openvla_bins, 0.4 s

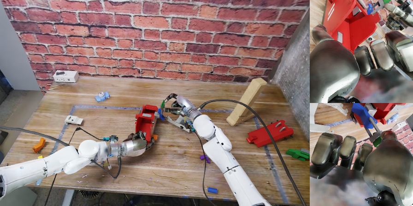R 48 12 978, -82 10 56, -36 68 -64, 37, tips -2 -137 247, 0 -183 248, 12 -136 156, 36 -137 150, 50 -146 133. L -64 155 972, 19 -53 83, 98 15 -13, 86, tips -52 124 231, -52 224 226, -16 150 130, 6 152 125, 21 163 111. Camera 880, 0 -68 -74

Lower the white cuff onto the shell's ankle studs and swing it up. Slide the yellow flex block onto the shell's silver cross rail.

129 128 128 128 128 128 126 127 130 129 127 124 129 128 128 128 128 128 128 128 128 128 128 128 128 127 128 128 255 127 125 127 127 131 127 128 128 128 128 128 128 128 128 128
